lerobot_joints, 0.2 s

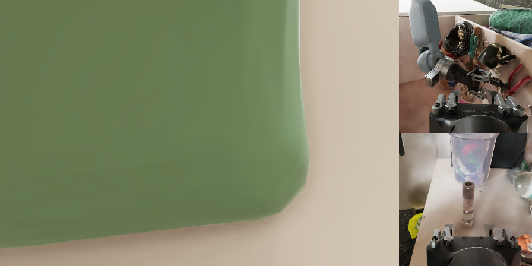R joints -39 69 -5 90 -2 -22 -58, 428 96 80, 7 82 -57, 100 -8 0, 55. L joints -12 6 82 -126 51 -17 -16, 324 143 221, 44 -79 -42, -3 46 -89, 49. Camera 428 245 1142, -1 -24 -97, -100 4 0
{"right_j1.pos": -38.6, "right_j2.pos": 68.7, "right_j3.pos": -5.4, "right_j4.pos": 89.6, "right_j5.pos": -1.8, "right_j6.pos": -22.0, "right_j7.pos": -58.5, "right_grip.pos": 53, "left_j1.pos": -12.5, "left_j2.pos": 6.4, "left_j3.pos": 81.5, "left_j4.pos": -126.1, "left_j5.pos": 51.1, "left_j6.pos": -16.8, "left_j7.pos": -15.7, "left_grip.pos": 47}

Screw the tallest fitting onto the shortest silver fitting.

{"right_j1.pos": -38.5, "right_j2.pos": 68.8, "right_j3.pos": -5.4, "right_j4.pos": 89.4, "right_j5.pos": -1.7, "right_j6.pos": -21.9, "right_j7.pos": -58.6, "right_grip.pos": 53, "left_j1.pos": -12.5, "left_j2.pos": 6.4, "left_j3.pos": 81.5, "left_j4.pos": -126.1, "left_j5.pos": 51.1, "left_j6.pos": -16.8, "left_j7.pos": -15.7, "left_grip.pos": 48}
